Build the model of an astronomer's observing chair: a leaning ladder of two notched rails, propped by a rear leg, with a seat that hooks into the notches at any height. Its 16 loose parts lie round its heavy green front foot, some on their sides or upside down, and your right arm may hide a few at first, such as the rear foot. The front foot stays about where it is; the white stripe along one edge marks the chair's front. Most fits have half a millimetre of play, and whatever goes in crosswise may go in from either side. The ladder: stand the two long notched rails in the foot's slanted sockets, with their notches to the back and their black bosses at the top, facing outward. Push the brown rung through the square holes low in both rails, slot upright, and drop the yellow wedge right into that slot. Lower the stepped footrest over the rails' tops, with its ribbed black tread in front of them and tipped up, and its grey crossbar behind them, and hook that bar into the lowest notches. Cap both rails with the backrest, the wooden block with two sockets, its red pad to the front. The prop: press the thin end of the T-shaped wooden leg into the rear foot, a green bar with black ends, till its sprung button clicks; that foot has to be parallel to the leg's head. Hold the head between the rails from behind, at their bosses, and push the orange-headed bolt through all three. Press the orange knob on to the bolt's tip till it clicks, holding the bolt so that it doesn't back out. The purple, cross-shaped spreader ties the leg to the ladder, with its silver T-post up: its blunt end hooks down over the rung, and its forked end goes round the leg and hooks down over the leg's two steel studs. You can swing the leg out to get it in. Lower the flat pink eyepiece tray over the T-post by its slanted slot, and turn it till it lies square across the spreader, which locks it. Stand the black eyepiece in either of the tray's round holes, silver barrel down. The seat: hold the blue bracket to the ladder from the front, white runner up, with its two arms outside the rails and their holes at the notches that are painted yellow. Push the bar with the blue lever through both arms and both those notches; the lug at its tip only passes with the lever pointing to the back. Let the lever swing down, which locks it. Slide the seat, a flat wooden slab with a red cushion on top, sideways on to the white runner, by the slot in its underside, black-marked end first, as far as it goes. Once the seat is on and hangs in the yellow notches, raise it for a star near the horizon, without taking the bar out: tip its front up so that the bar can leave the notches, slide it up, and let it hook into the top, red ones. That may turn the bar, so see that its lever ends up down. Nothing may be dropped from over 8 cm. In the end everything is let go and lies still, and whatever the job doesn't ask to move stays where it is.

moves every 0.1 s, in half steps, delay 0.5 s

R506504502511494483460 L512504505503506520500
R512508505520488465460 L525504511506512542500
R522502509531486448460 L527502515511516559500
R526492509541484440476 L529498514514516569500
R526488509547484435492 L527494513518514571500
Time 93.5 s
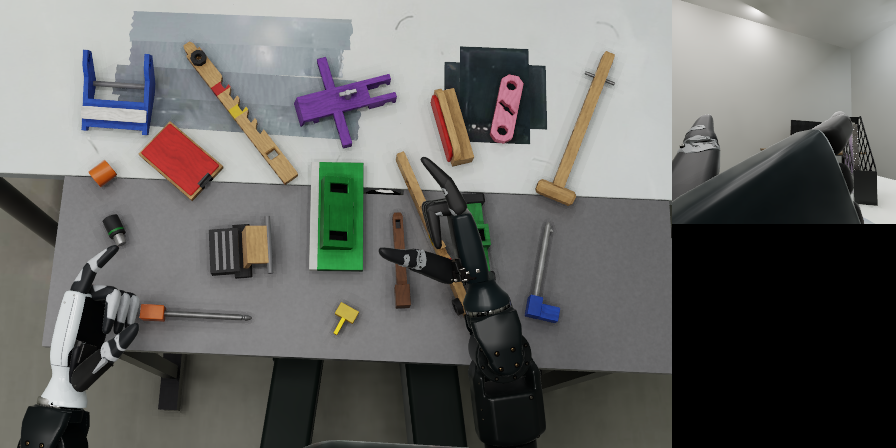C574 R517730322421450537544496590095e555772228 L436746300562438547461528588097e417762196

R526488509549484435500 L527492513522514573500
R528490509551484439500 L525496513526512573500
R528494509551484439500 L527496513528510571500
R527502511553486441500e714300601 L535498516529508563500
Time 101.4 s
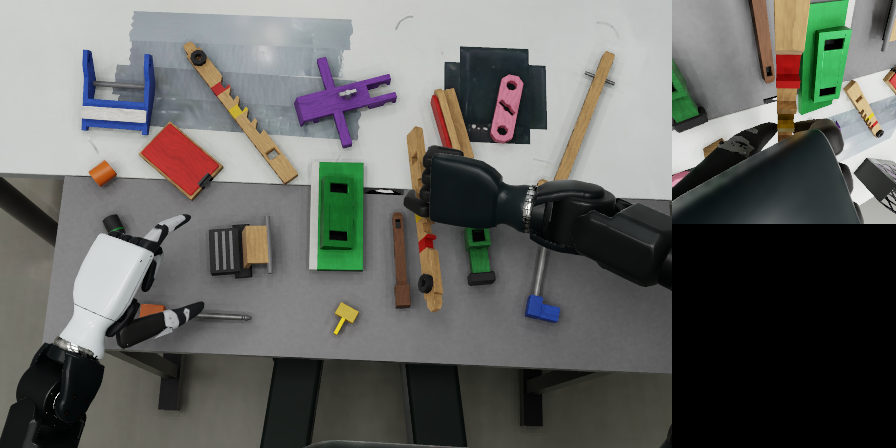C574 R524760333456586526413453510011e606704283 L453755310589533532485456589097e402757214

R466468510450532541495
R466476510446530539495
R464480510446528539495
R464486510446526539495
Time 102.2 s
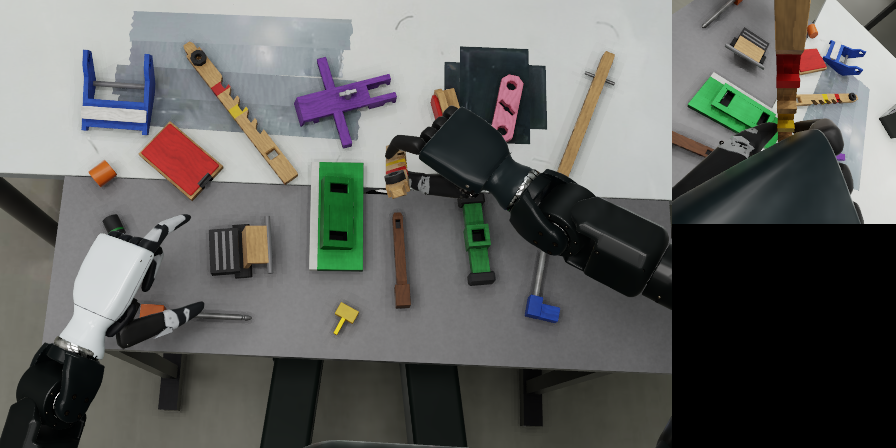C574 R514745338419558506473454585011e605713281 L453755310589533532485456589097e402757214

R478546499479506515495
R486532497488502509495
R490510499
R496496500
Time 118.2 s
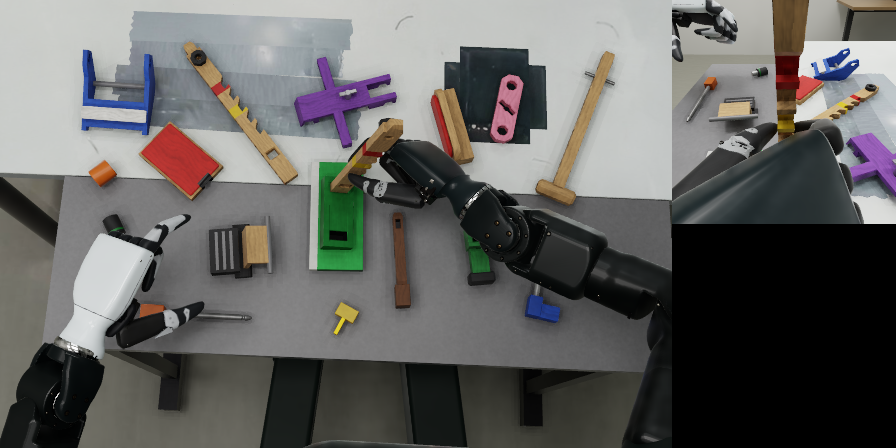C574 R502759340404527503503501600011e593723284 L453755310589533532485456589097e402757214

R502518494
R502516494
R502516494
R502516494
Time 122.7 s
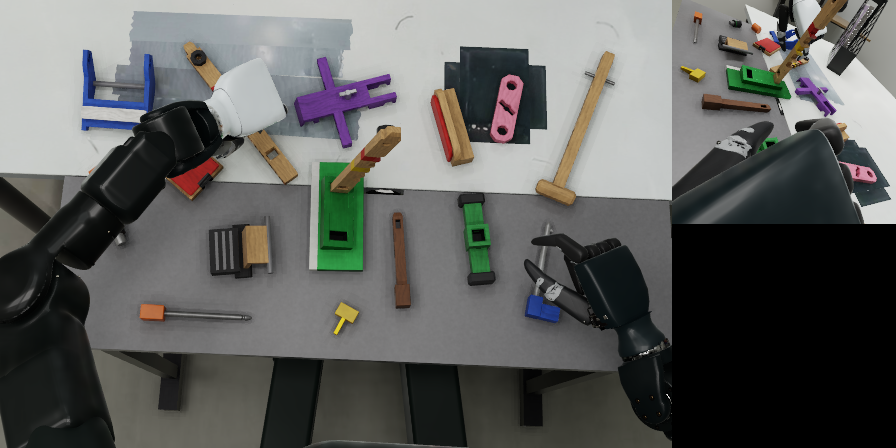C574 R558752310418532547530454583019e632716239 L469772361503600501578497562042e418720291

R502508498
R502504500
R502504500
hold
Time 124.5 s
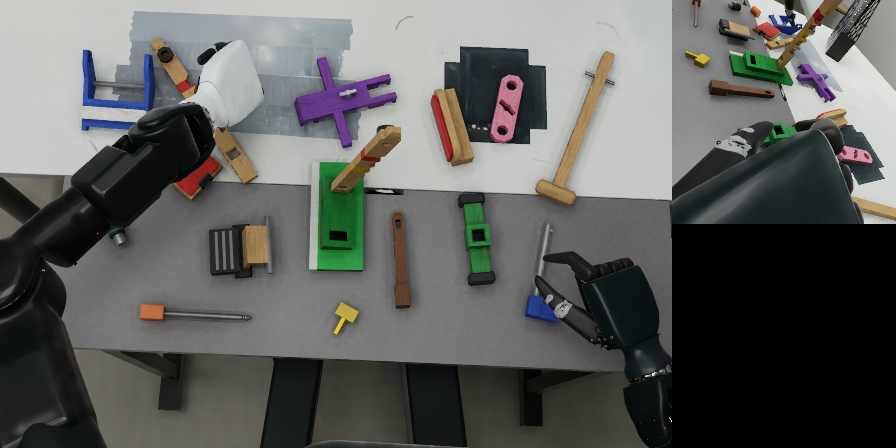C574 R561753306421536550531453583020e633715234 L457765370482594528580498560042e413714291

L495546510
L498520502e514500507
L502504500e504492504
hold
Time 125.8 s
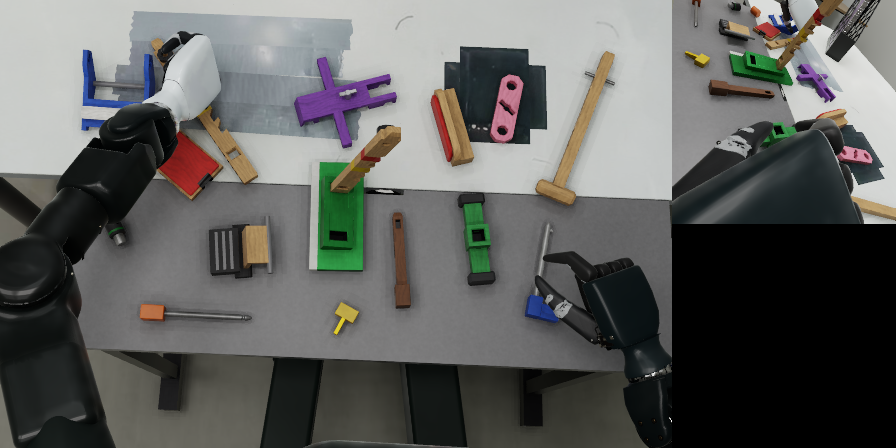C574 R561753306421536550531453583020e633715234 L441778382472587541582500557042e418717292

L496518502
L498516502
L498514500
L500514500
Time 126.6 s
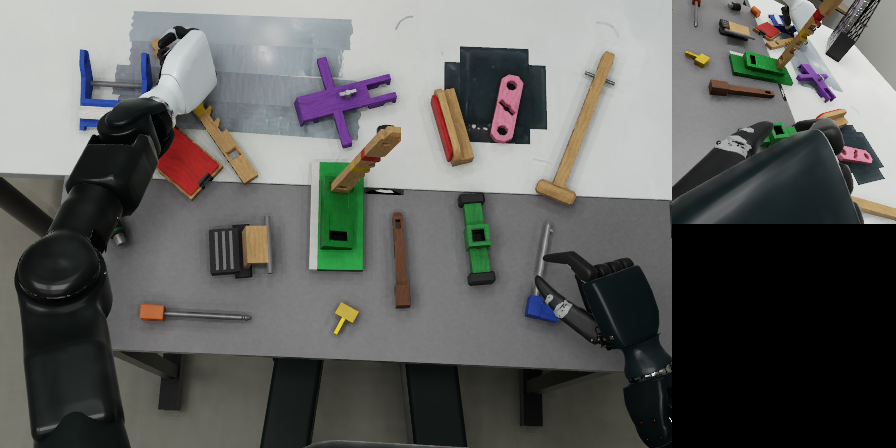C574 R561753306421536550531453583020e633715234 L439782386472586542582499557042e426720294

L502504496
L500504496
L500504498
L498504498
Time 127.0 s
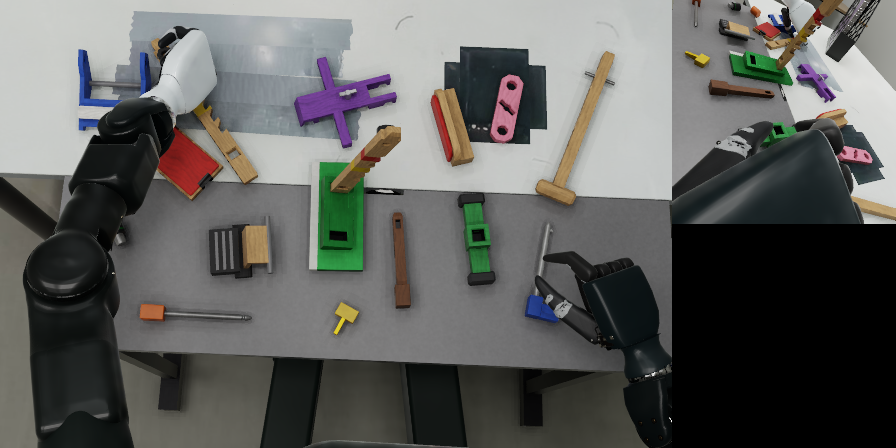C574 R561753306421536550531453583020e633715234 L439783386472586542582499557042e427721294

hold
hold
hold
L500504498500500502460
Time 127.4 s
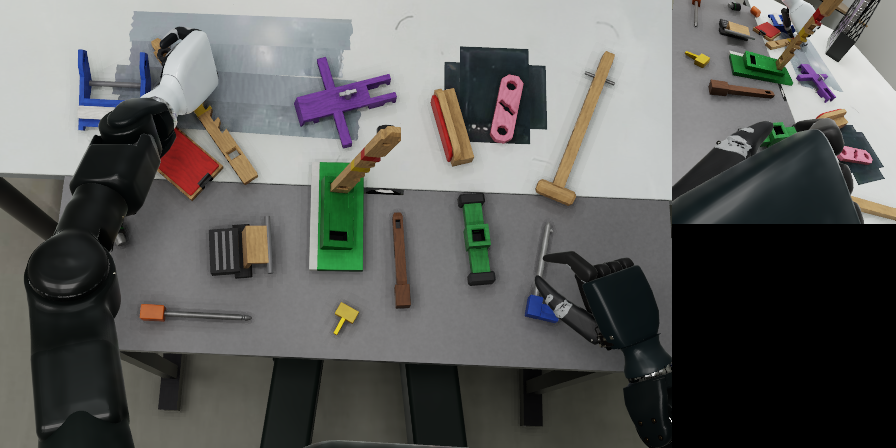C574 R561753306421536550531453583020e633715234 L440783386472586542582499557042e427721294

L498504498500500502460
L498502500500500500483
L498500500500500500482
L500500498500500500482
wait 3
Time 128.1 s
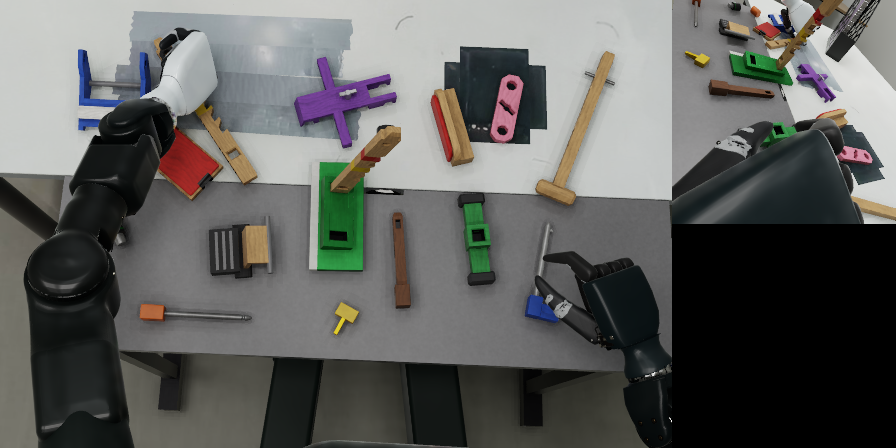C574 R561753306421536550531453583020e633715234 L439783386471586542582500557023e427721294

hold
L502460500
L502420498
L520390471499498490490
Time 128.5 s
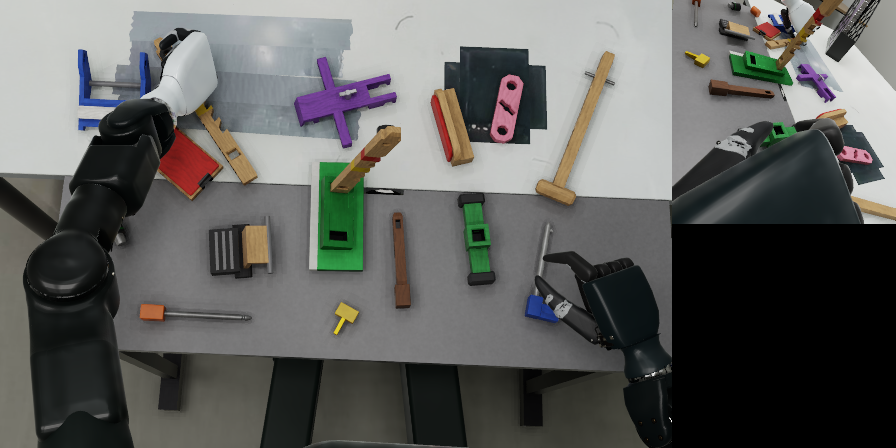C574 R561753306421536550531453583020e633715234 L439783386471586542582500557023e427720294

L537368450503496482490
L558378425499500472490
L566390416494500468490
L570396416492496462490e445456475
L576400416488494455490e457466478
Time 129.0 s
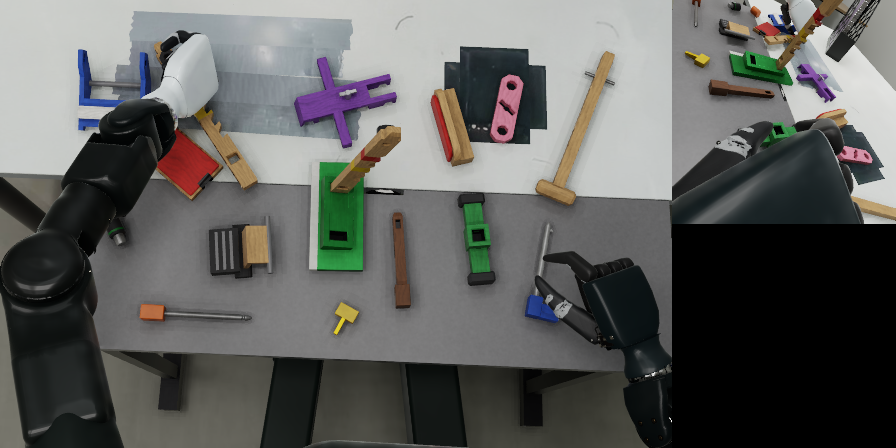C574 R561753306421536550531453583020e633715234 L440778382470588538582503558023e420716293

L580402418483492447490
L582404422479490439490
L580416428472488433490
L575428434468486430490
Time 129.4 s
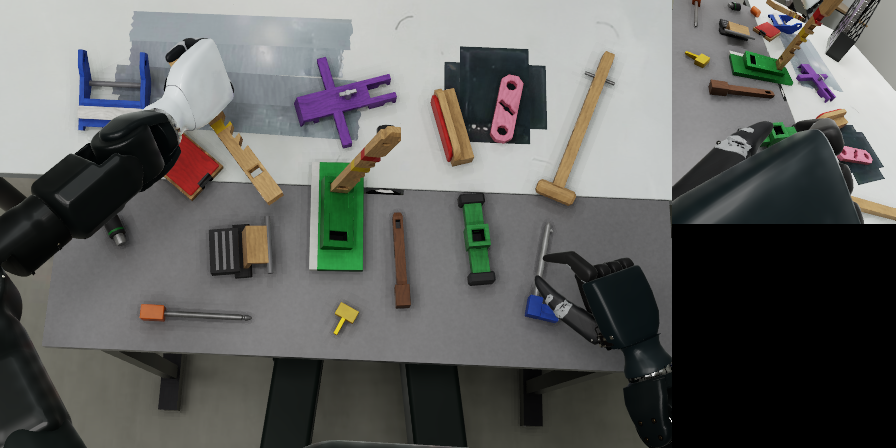C574 R561753306421536550531453583020e633715234 L452759366486594531579491561023e404707287

L565440446464484430490
L560448453462484432490
L554454463460484432490e515578483
L554460465456486432490e525590481
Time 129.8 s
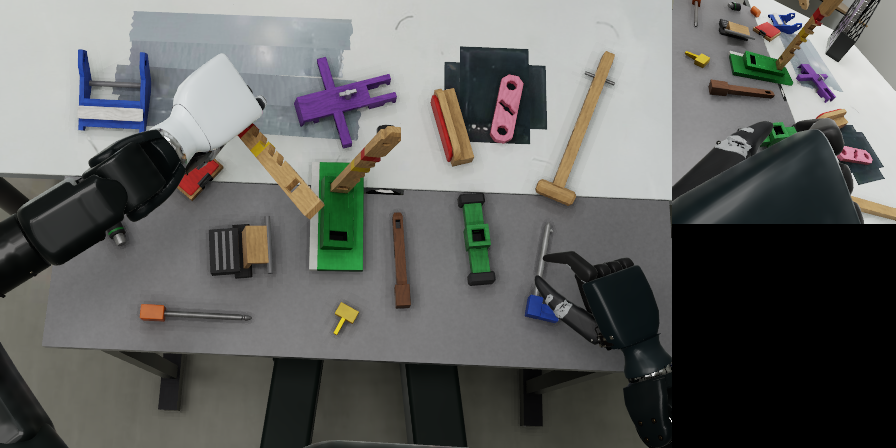C574 R561753306421536550531453583020e633715234 L469743349523596515567473569023e398705284

L548470469452486432490
L543474472452486434490
L539476478451486437490
L529484486449488443490e493506490
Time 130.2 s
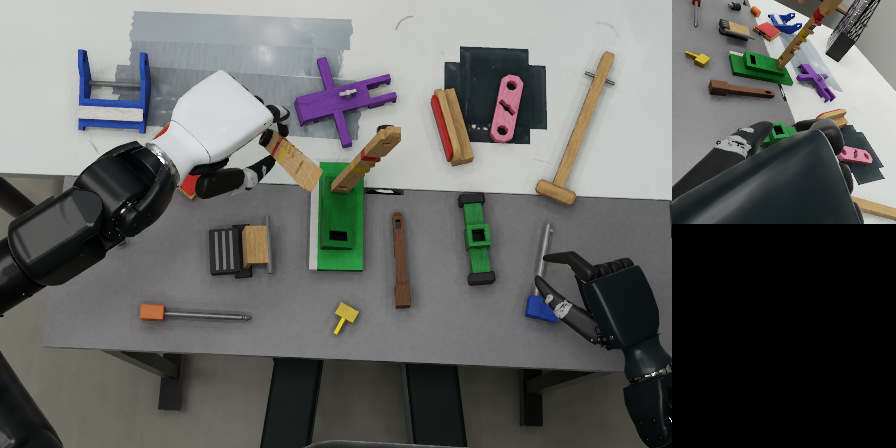C574 R561753306421536550531453583020e633715234 L482732337565576496543467584023e397713280

L528486491449488445490
L528486491447490445490
L531488486445492441490
L528490491445492443490
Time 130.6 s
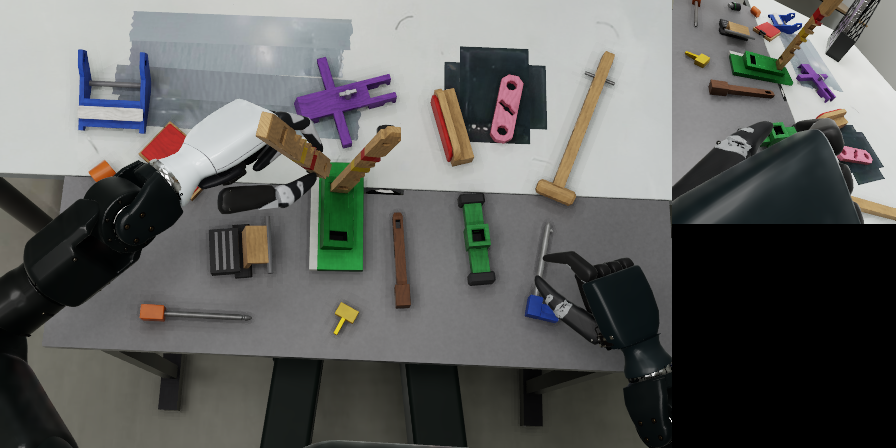C574 R561753306421536550531453583020e633715234 L493726330594530483522485596023e401726277

L526494493441496443490e535556476
L524494493441496443490e535550476
L522496497443496447490
L524498493443500445490
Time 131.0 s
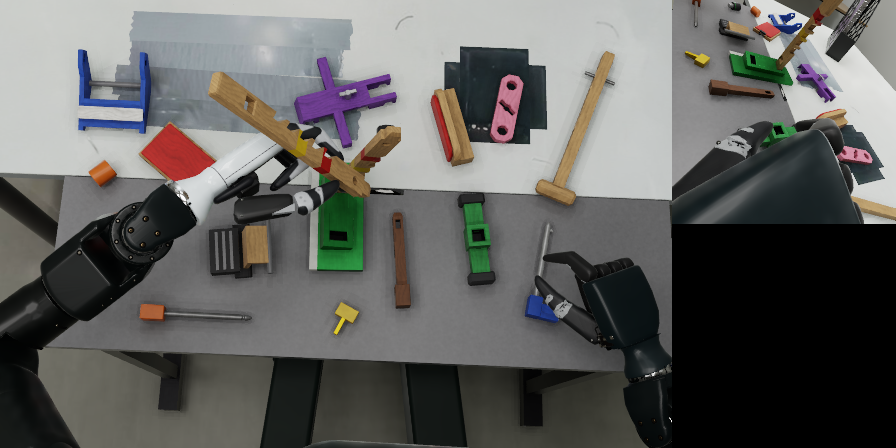C574 R561753306421536550531453583020e633715234 L499723326598484486516515598023e403732273

L522496497441502443490
L520498499441502443490e543540476
L516498499441504445490e535528480
L520506497441508449490
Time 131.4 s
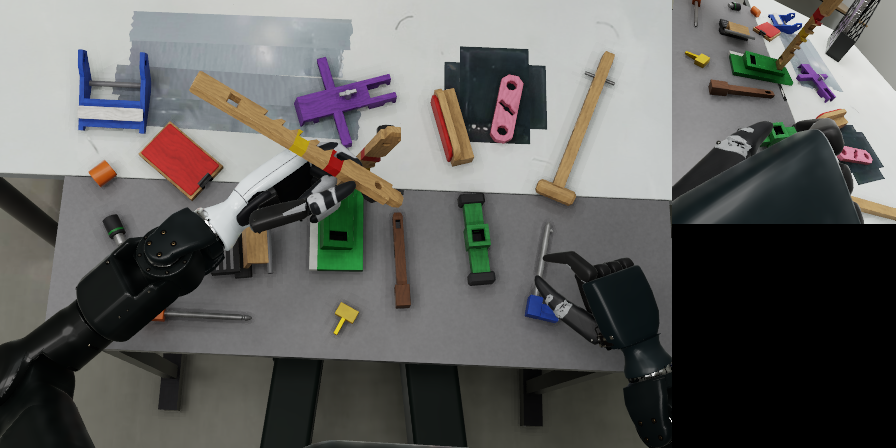C574 R561753306421536550531453583020e633715234 L504721324583445505526547584023e410744268

L518504499441510447490
L516506499441510445490e548532469
L510506503443510447490e543526472
L512508499445514447490
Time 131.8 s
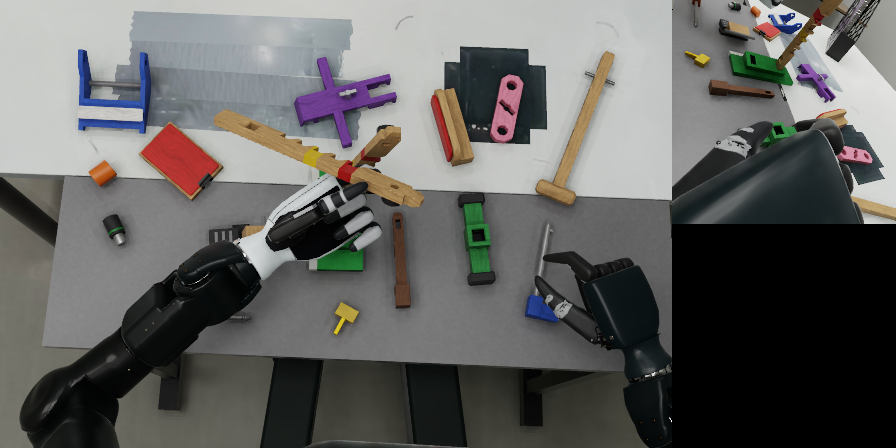C574 R561753306421536550531453583020e633715234 L508721323556424533551563559023e420755261

L508508502449514451490
L502510504454512454490
L494518506468508466490
L492528504479506475490
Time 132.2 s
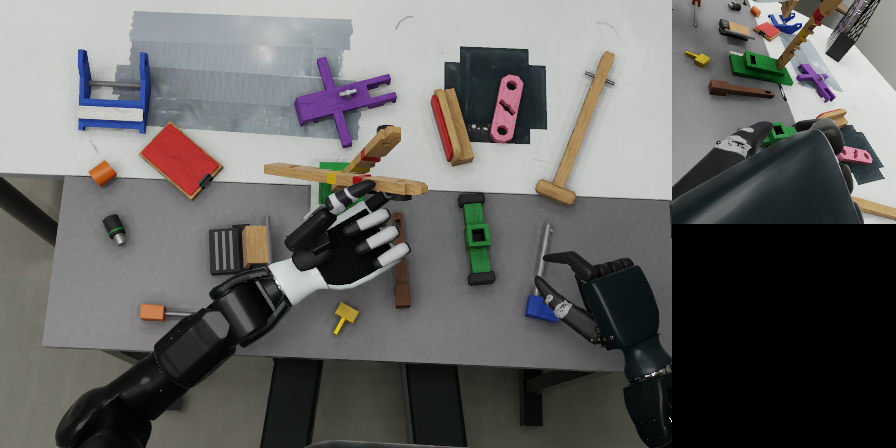C574 R561753306421536550531453583020e633715234 L510722323530428563578556527023e429762256

L492518504489502487490e494500494
L494504504e492496504
L500494502
L500494502
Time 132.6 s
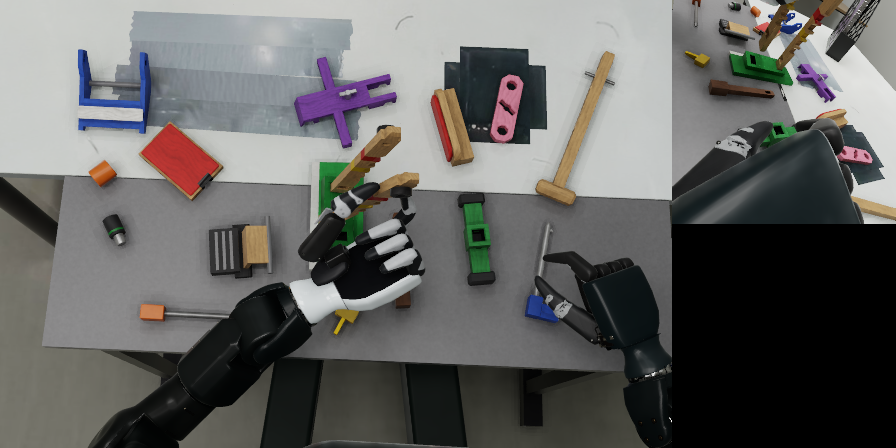C574 R561753306421536550531453583020e633715234 L512725322517447583595532501023e436766250

L500494502
L500494502
L498496502
L498496502
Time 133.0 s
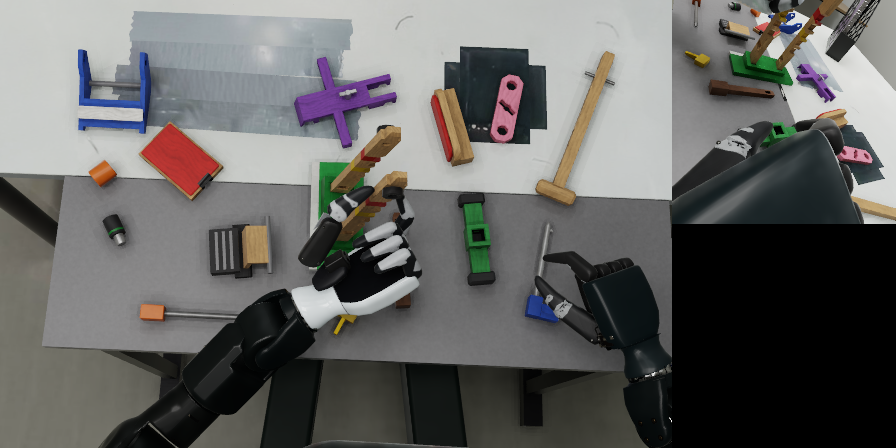C574 R561753306421536550531453583020e633715234 L511729323513452587597524498023e436767247

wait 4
L504498498500502500490
L506494494502504500490
L504498498
L502506500e485492513
L500506502e487494511
L500504502
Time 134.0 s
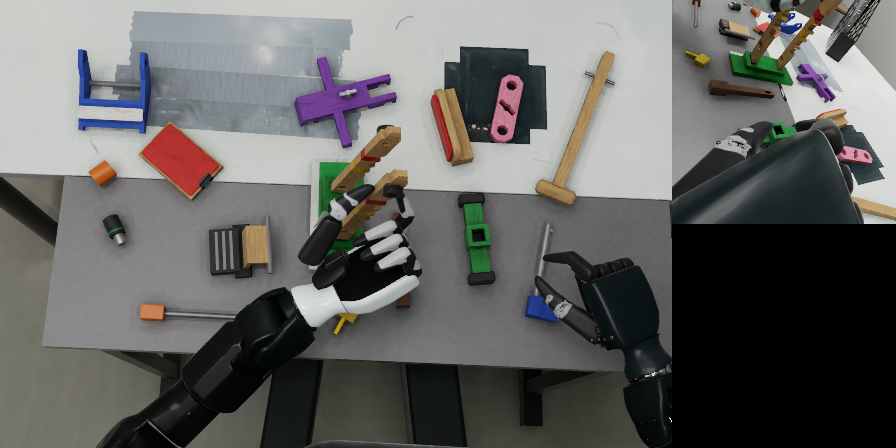C574 R561753306421536550531453583020e633715234 L511728323514452587597524498023e436767248

hold
hold
hold
hold
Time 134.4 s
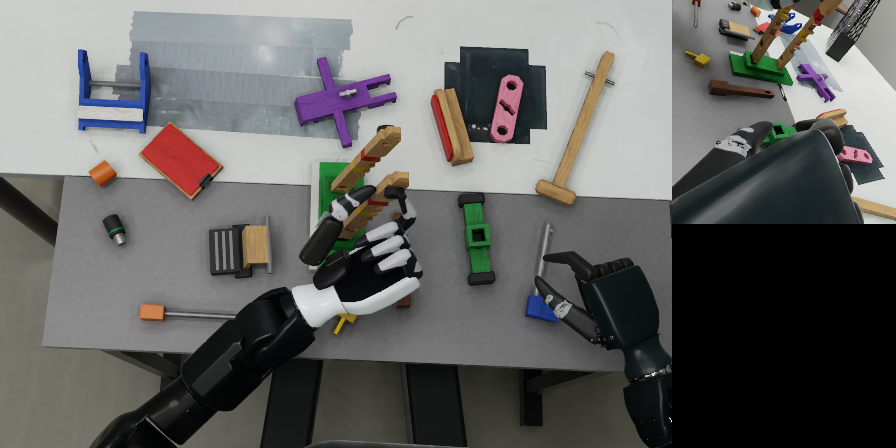C574 R561753306421536550531453583020e633715234 L512728322515450586597523497023e435766249

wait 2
L500502496
L498502492498500502490
L498504496
L498506498
L500510502
L500510502e487492511
L500506502e485492515
L502506502
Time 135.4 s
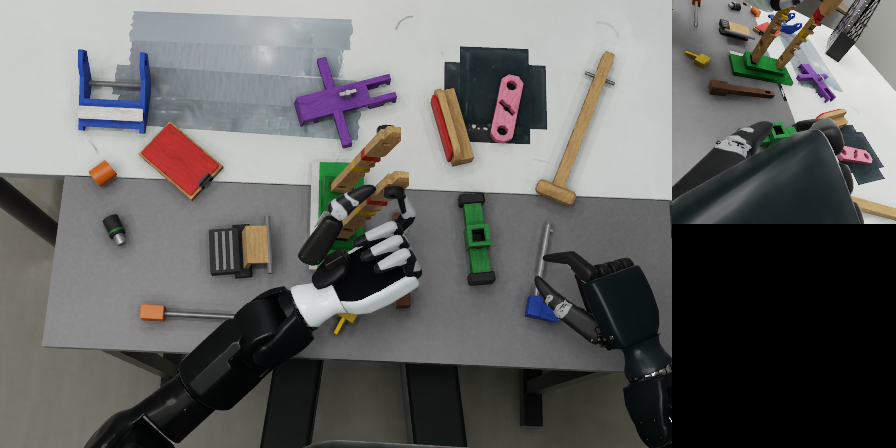C574 R561753306421536550531453583020e633715234 L511728323515451586597524497023e434766250

L500508502
L500510502
L498516502
L498520500
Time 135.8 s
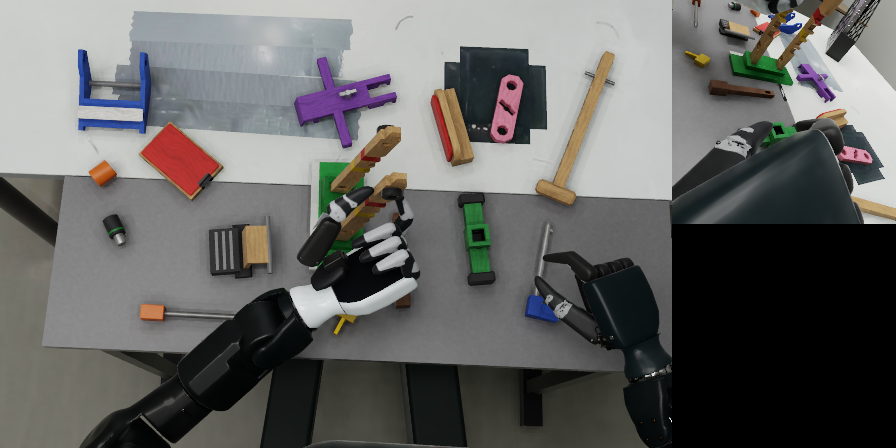C574 R561753306421536550531453583020e633715234 L511729323515451586597524497023e433765250

L500518500e486494507
L500512498e488494509
L502504498
hold
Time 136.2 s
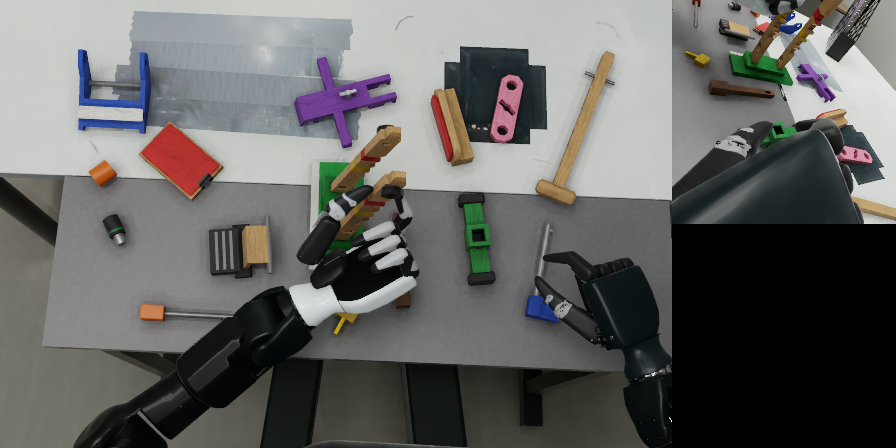C574 R561753306421536550531453583020e633715234 L511730323515451586597523497023e432764251

hold
hold
L500504498
L498508498
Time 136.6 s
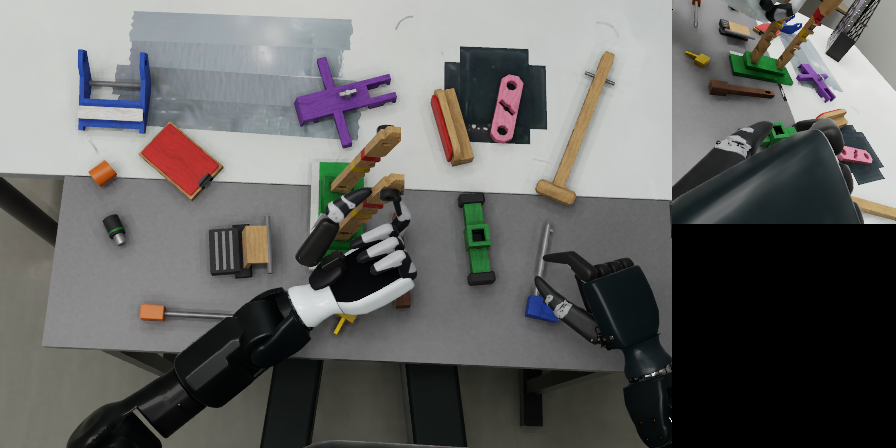C574 R561753306421536550531453583020e633715234 L510732323515451586597524497023e430764252

L498512498
L498514498
L498512498e486492509
L498514498e484492509
L502520500498500506490
L500520502
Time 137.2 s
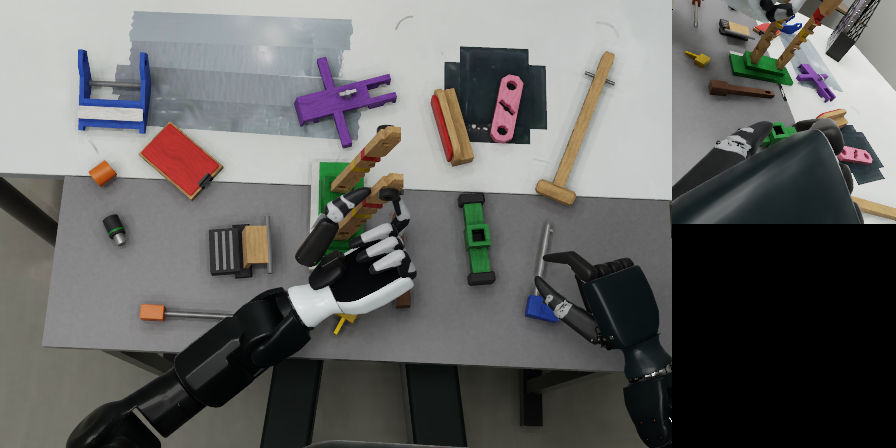C574 R561753306421536550531453583020e633715234 L510733323515451586597524497023e430764252

L498518502496500504490
L498516502
L500514502
L500514502
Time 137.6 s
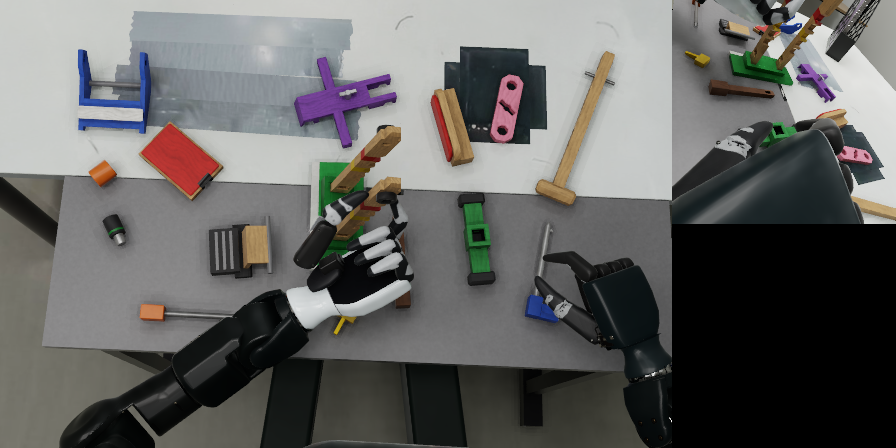C574 R561753306421536550531453583020e633715234 L510734323515451586597524497023e428763253

L500514502
L500514502
L498514502
L498514502
L498512502
L500512502
L500510502
L498510502
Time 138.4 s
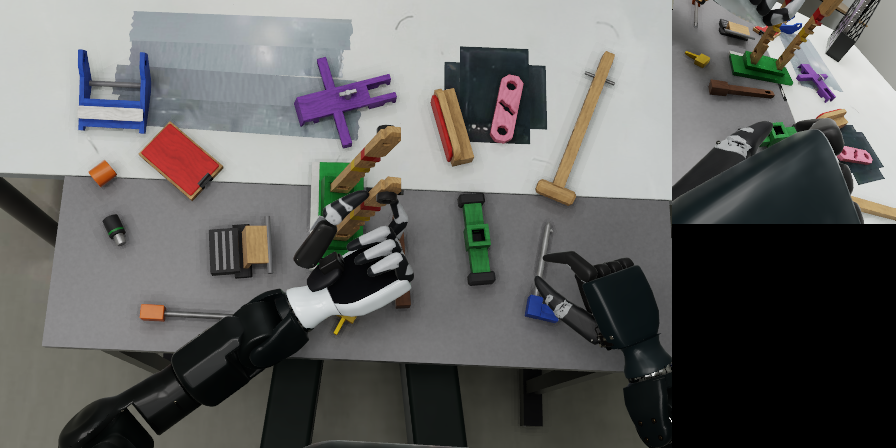C574 R561753306421536550531453583020e633715234 L510735323515451586597524496023e428763253

L498510502
L500510502
L498510502
L498510502
L498510502
L500510502
L498510502498498502519
L498510502498498502519
L498510502498498502513
L500490496502500496505
L504480496506502494500
L504484496504502496500
L502488498
L500494500
L500496500
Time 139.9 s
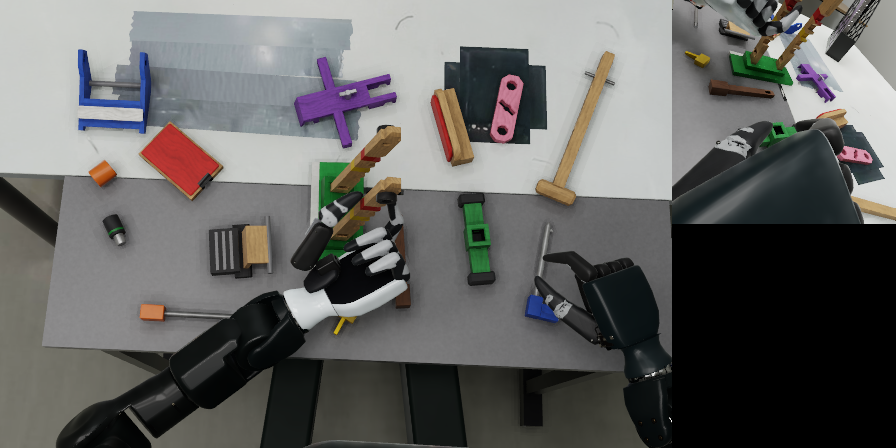C574 R561753306421536550531453583021e633715234 L509740324516455588596528497029e427763252

hold
hold
R478512491509490483512 L496502466504498502500
R453522484516482465512 L492506432506496504500
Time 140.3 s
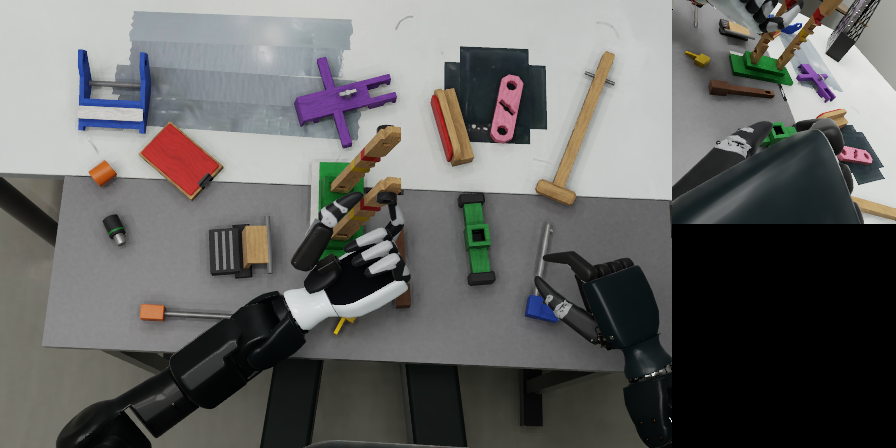C574 R561753306421536550531453583021e633715235 L509738324516453587596526497030e427763252

R439528477520476453507 L468508430525488517500
R431520474527470446500 L441508447546478532500
R440526467525476449500 L418506472554472539500
R438534459521476449500 L413504485554472543500
R434522463525470445500e473542511 L411502491555472547500
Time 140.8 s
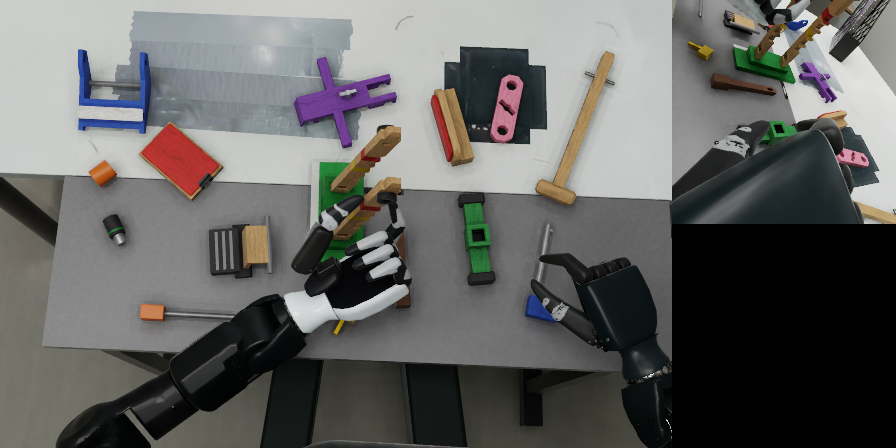C574 R559755305423541549523446581026e633717234 L509736320515450585596527499030e426763251

R436514469529468444500 L412500495555472547500
R436512473529468444500 L418504498553472549500
R437512475529466442500 L422510500551472551500
R437508479529466442500e453544549 L426512502549474553500
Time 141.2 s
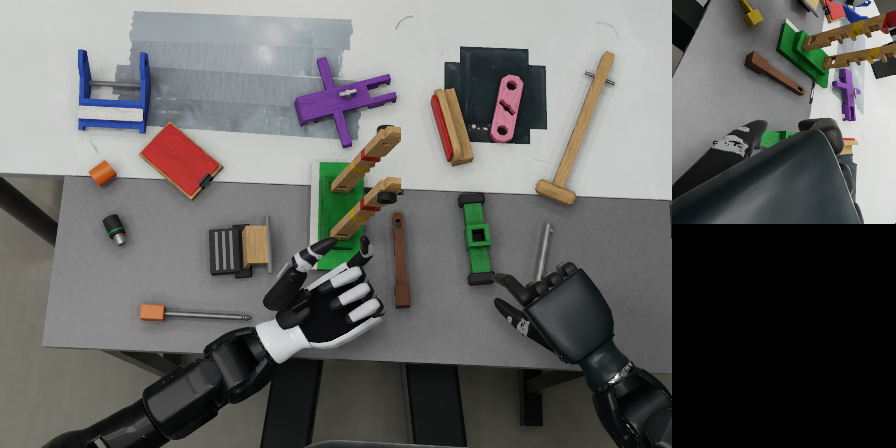C574 R547760300436563544478430568028e628729230 L499736310519428566586544524030e416762243

R437510483531466442500e443548553 L428512504549474555500
R439512489531466444500 L434514505549474557500e460474466
R439514491529464444500 L440516507547476558500e470480462
R448516505529468448500 L444518507543474556500
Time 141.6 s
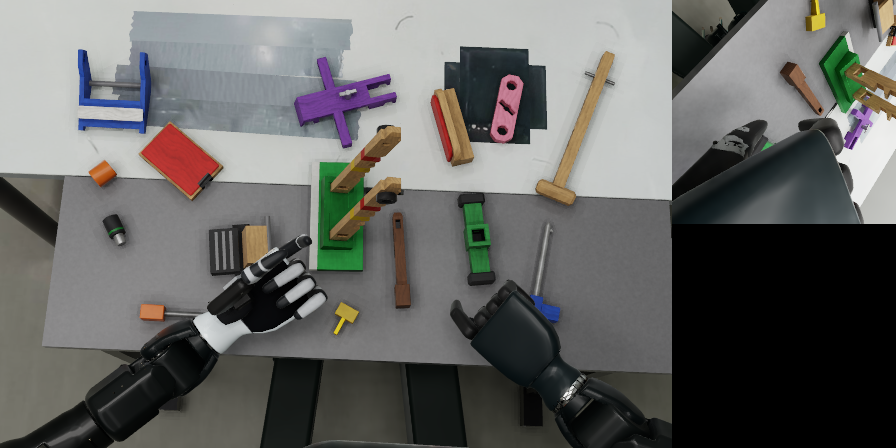C574 R537765294459578548435439546028e623736235 L484736308537415539561553559030e402755240

R455520512528470452500 L450520505543474558500
R467528524518478467500e456482580 L454520504541476560500
R476530535513486481500e472470570 L460522502541480560500e480484467
R492514530509492489500 L466524500539480562500e486490465
